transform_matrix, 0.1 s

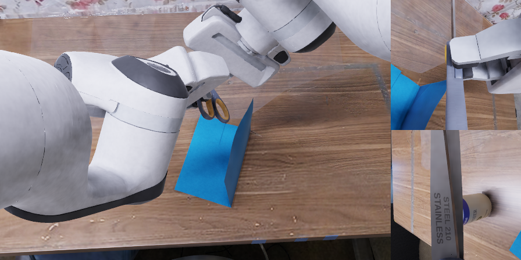R 513 -55 268, -14 70 -71, 1 -71 -70, 23. L 448 -33 280, 34 -66 -67, 0 -71 71, 12. Camera 9 17 863, 54 -5 -84, -10 -100 0
right matrix: 0.991 0.007 -0.136 0.513 0.101 -0.711 0.696 -0.055 -0.092 -0.703 -0.705 0.268; gripper: 0.023
left matrix: 0.941 -0.002 0.339 0.448 0.238 -0.708 -0.665 -0.033 0.241 0.706 -0.666 0.280; gripper: 0.012

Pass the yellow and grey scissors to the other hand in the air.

right matrix: 0.991 0.008 -0.135 0.513 0.101 -0.710 0.697 -0.055 -0.091 -0.704 -0.705 0.268; gripper: 0.049
left matrix: 0.941 -0.003 0.339 0.448 0.238 -0.708 -0.665 -0.033 0.241 0.707 -0.665 0.280; gripper: 0.000
